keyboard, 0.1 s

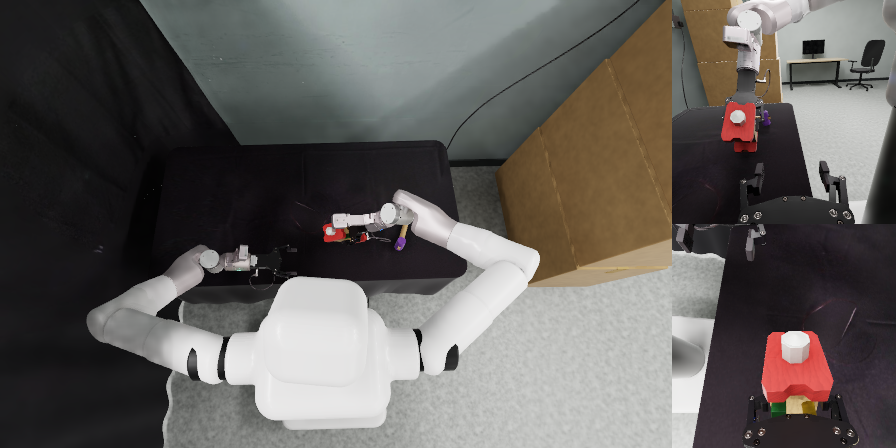R 41 1070 364, -58 82 6, -10 -14 99, 58. L -134 1046 253, 100 9 2, 2 1 -100, 70. Camera 1189, 1 94 35, 100 -1 0

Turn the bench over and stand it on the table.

R> d3 f3 w3 l4 x41
